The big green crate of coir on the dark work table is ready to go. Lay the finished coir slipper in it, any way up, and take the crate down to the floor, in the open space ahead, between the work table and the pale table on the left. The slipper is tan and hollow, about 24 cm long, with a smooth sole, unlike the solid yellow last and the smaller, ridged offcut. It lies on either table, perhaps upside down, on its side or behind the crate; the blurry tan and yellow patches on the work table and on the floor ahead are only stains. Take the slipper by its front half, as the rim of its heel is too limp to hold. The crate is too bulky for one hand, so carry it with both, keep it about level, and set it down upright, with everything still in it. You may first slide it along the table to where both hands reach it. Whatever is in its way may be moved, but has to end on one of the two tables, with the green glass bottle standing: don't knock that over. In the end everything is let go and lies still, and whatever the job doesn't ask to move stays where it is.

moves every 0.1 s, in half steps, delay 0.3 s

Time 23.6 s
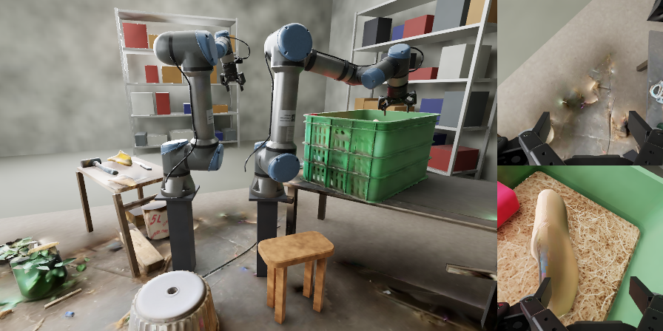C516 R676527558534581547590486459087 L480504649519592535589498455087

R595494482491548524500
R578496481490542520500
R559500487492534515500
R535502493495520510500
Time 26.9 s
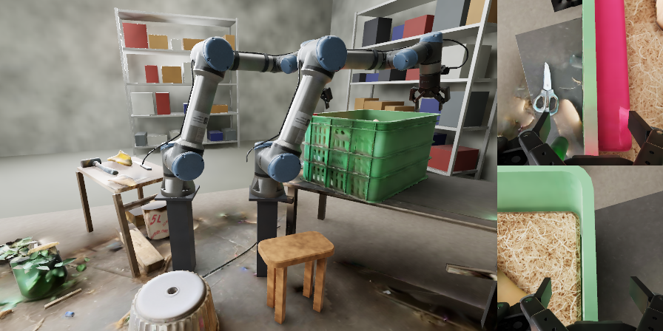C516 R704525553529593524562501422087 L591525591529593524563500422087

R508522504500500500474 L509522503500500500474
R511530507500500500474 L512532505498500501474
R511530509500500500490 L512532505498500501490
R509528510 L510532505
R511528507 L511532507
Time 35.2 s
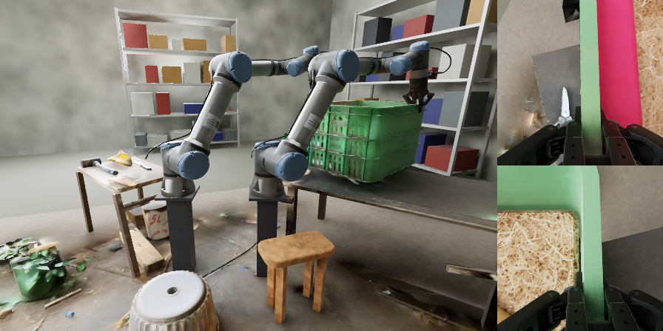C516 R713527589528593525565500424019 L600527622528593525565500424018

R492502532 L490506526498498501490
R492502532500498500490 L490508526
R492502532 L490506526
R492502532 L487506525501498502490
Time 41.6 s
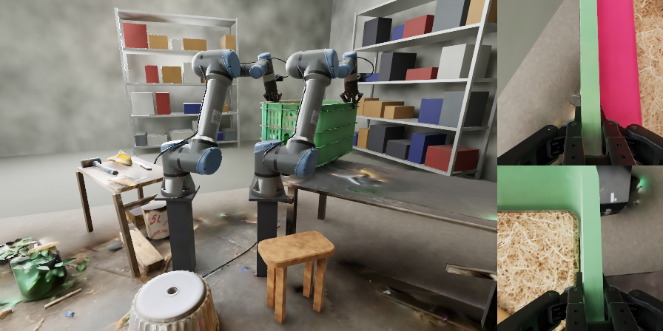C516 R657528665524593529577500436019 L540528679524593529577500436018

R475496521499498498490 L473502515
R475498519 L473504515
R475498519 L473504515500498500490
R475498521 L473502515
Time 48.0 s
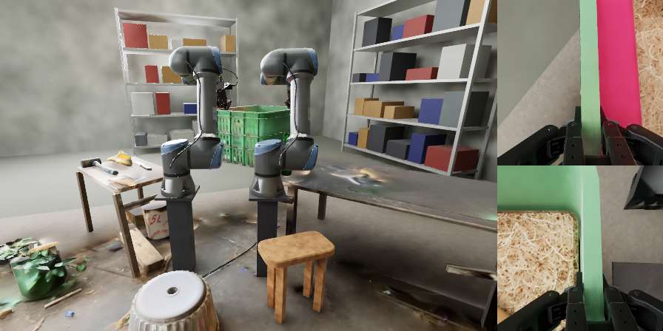C516 R577540702520593531584500446019 L459540702520593532584500446018

R483524499 L481528494499498498490
R483524499502498499490 L483528493
R483526499 L483528493
R485524499 L483528493
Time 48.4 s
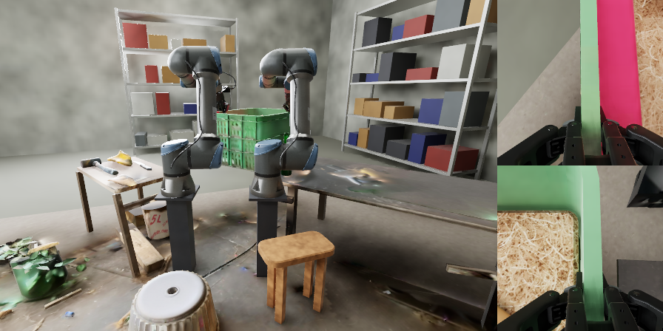C516 R574545702520593531584500446019 L456545701520593532584500446018

R485524499 L483528493
R485526499 L485530492500498500490
R487526498499498498490 L485530492
R487528498 L485530492
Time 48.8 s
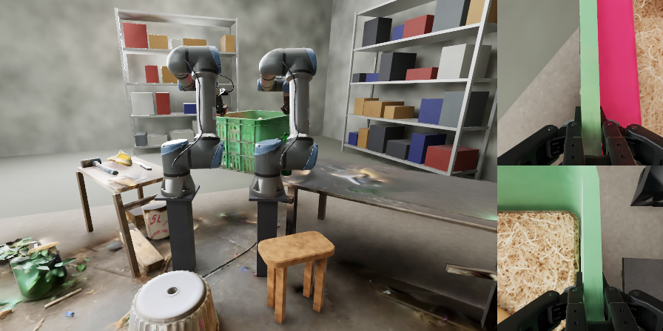C516 R571550702519593532585500447019 L453549699520593532585500447018

R484530497 L485530492
R485530499 L485530492500498500490
R487532498500498500490 L485532492
R487532498 L485530492
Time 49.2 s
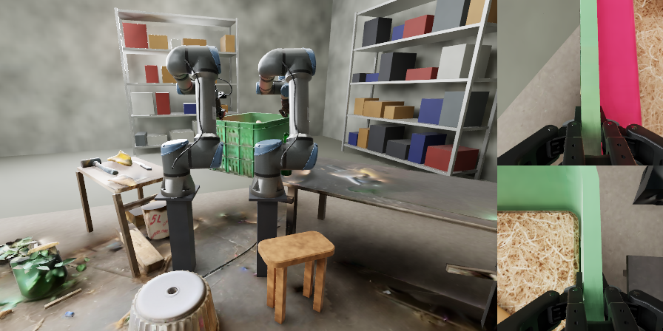C516 R568555701519593532585500448019 L450555698520593532585500448018

R487532498 L485530494
R487530498 L485530494
R487532498 L487532494500498500490
R489532497499498498490 L487536492
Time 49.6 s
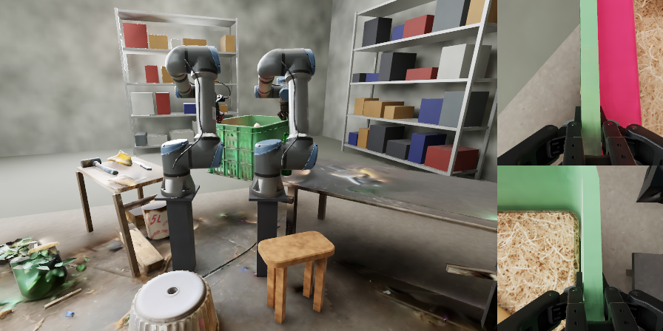C516 R565559701519593532586500449019 L447560697519593532586500449018

R489532497 L487536492
R487532498 L487536492
R487534498 L487536492497498499490
R489534497 L487536492
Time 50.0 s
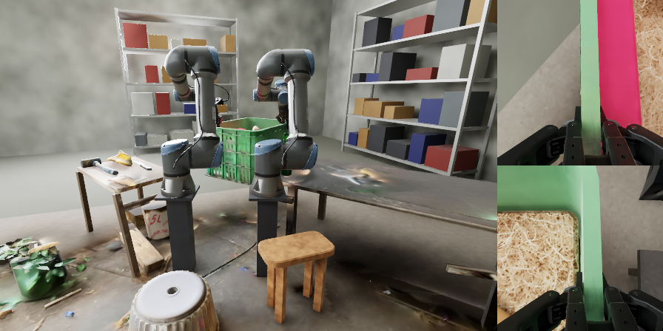C516 R563565700519593533586500450019 L445565695519593533586501449018

R489532497500498500490 L487534494
R489530497 L489536493
R489532497 L487536494
R489534497 L489538491500498500490
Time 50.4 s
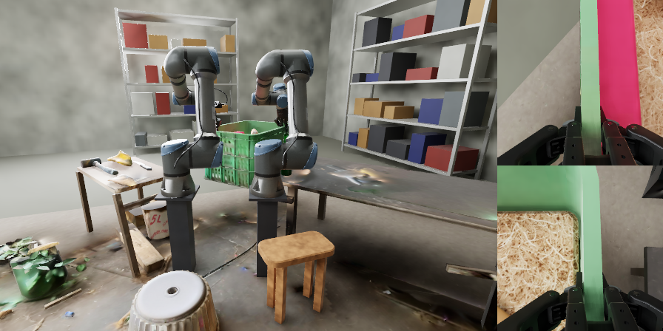C516 R561570700519593533587500450019 L442570694519593532587500450018

R489534497 L489536491
R489532497499498498490 L489536491
R489532497 L487536492
R489532497 L489536491
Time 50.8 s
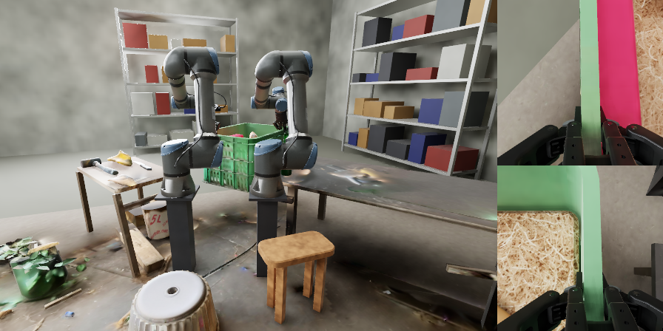C516 R558575700518593533587500451019 L440575693519593533587500451018

R489532497 L489536491498498501490
R491532497 L489536491
R491534497500498500490 L489536493
R491534497 L489536491
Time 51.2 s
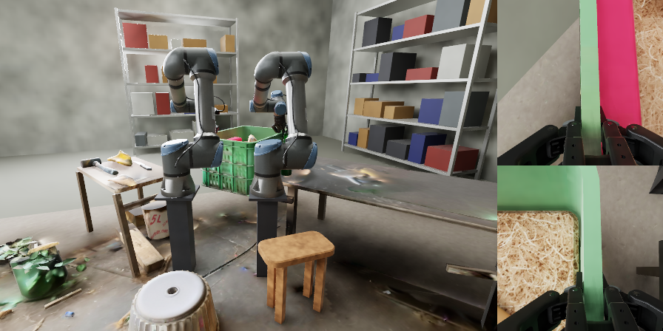C516 R556580699518593533587500451019 L438580691518593533587500451018

R489534497 L489536491499498498490
R489534497 L489536491
R491534497 L489538493
R490534495 L489536493
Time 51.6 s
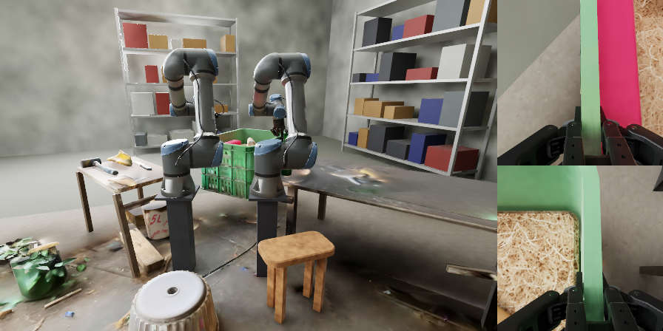C516 R554586699518593533588500452019 L436586690518593533588500452018

R490532495497498499490 L491536490
R491532497 L491536490
R491532499 L491536492500498500490
R491534497 L489536493
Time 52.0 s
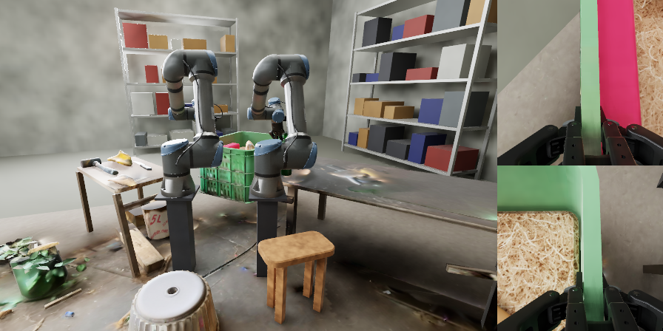C516 R552592698517593533588500452019 L434592689518593533588500453018

R491534497 L491536490
R490536495500498500490 L491538490
R491534497 L491538490
R491534497 L491538492497498499490
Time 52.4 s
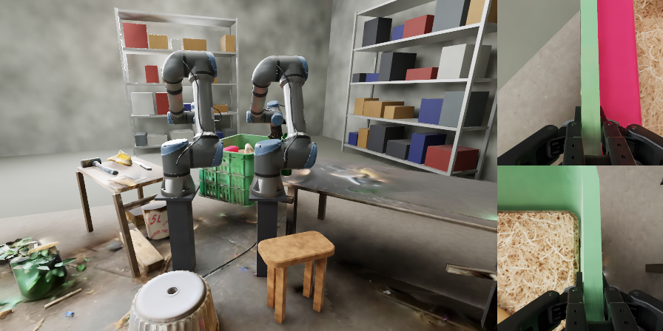C516 R550597698517593533588500453019 L432597688517592534588501453018

R491532497 L491536490
R492534496 L493536492
R492534496 L492536490
R492534496499498498490 L493538492
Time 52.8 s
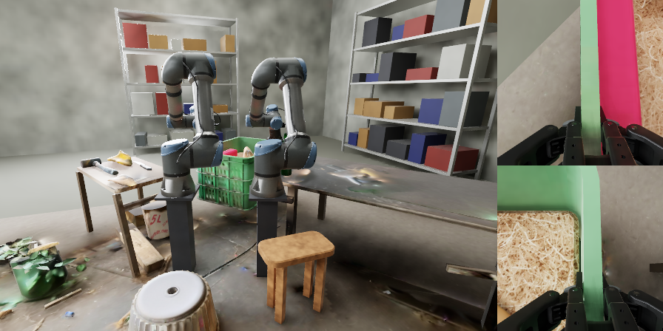C516 R548602698517593533589500454019 L430602686517593534589500454018

R492534496 L491538490
R492534496 L493538492500498500490
R492536496 L493536492
R492534496 L493536492
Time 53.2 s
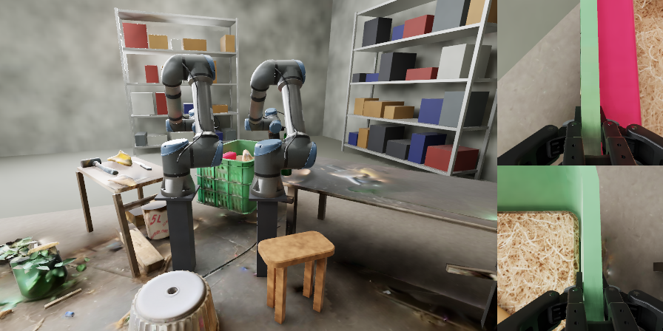C516 R547608697517593533589500454019 L429608685517593533589500454018

R492534496 L491536490
R492534496500498500490 L493538492
R494534496 L493538492
R494534496 L493538492
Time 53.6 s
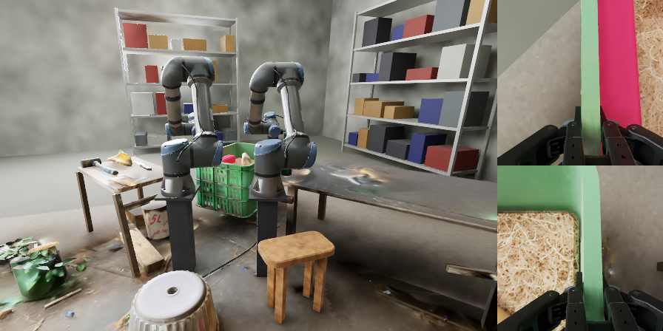C516 R545613697517593533589500455019 L427613684517593534589501455018

R492536496 L493538492
R495536497 L495538491498498501490
R495536497 L495538491
R494534496 L495538491
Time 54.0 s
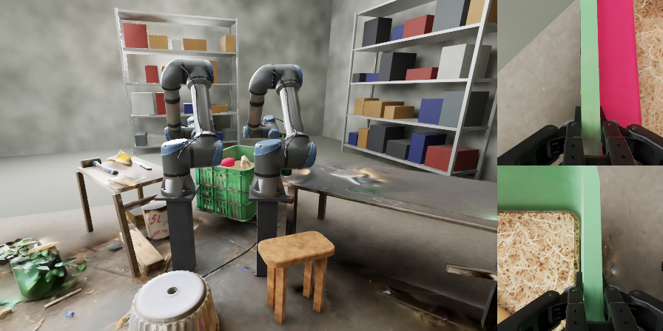C516 R543619696516593534590501456019 L426619683517593534589500455018

R494534496 L495536491
R497522497 L496526493
R499520498 L498524494
R499520498499498498490 L499524496
